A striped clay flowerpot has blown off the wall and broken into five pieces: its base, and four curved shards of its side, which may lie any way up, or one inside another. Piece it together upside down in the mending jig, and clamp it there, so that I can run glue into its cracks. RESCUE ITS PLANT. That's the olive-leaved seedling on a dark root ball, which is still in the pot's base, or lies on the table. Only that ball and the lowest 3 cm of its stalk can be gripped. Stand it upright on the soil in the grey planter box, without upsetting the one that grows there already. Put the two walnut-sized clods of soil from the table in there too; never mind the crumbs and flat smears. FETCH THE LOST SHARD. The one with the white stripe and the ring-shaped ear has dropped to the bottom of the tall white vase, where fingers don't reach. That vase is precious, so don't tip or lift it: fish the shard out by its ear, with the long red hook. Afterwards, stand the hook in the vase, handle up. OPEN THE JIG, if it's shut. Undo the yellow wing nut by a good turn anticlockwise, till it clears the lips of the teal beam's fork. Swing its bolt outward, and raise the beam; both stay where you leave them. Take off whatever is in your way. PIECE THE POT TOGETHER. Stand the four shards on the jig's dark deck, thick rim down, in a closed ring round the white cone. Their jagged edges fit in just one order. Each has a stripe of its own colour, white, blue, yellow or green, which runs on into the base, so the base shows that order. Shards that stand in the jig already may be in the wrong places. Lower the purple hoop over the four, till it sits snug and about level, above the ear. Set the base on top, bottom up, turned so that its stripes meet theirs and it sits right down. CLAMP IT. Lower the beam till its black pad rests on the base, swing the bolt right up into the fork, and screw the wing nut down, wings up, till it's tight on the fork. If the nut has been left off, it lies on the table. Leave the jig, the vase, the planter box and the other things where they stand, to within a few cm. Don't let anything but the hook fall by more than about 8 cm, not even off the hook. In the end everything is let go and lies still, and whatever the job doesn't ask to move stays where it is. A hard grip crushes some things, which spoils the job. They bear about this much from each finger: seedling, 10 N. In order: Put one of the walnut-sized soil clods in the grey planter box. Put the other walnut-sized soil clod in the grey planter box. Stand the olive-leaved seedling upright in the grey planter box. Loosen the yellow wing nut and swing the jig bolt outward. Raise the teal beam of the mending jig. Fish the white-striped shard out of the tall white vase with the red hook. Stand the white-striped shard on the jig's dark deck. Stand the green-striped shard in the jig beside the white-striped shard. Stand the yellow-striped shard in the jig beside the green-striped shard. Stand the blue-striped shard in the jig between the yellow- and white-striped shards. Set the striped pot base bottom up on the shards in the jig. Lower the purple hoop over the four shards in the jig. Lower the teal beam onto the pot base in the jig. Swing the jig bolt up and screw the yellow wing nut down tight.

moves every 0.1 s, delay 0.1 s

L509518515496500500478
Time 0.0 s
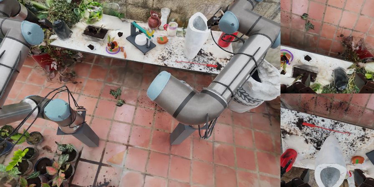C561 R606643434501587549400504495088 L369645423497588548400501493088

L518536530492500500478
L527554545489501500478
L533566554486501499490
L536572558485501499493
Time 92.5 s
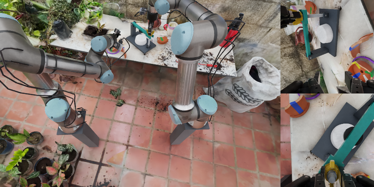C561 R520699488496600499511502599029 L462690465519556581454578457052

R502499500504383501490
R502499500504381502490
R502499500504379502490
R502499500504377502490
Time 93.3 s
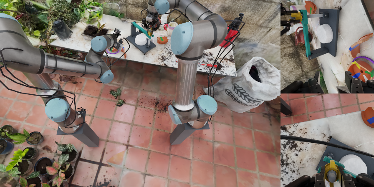C561 R520698488496600498404497527029 L462690465519556581454578457052

R501499500505368502490
R501499500505366502490
R501499500505364502490
R501499500505362502490
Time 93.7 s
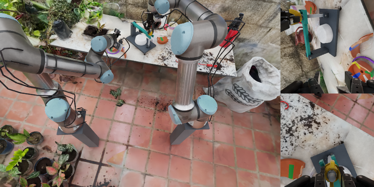C561 R520698488496600498409496458029 L462690465519556581454578457052

R505500495512373503490
R510500490517384505490
R518504481527405510490
R526506472536425515490
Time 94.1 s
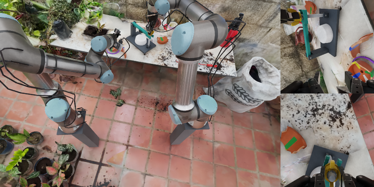C561 R520698488495600500458498409029 L462690465519556581454578457052

R533512465542446521490
R537517460545465525490
R536523458544482528490
R534528460541492529490
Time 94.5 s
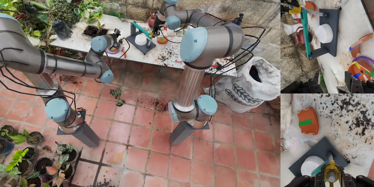C561 R526699482473594522503524403029 L462690465519556581454578457052

R528527466533497525490
R521524473526499521490
R514518481517500513518
R508511488510500508518
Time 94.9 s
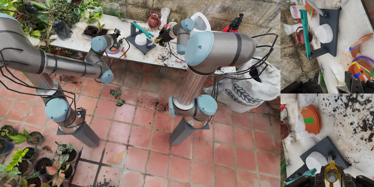C561 R533705474453576545499551414029 L462690465519556581454578457052

R504505495506500504518
R502502498503500502518
R502501499501500501518
hold
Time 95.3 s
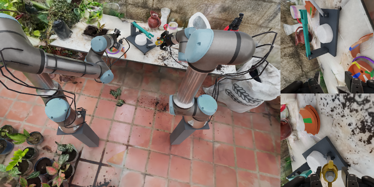C561 R534707472449570550496556417045 L462690465519556581454578457052

hold
hold
hold
hold
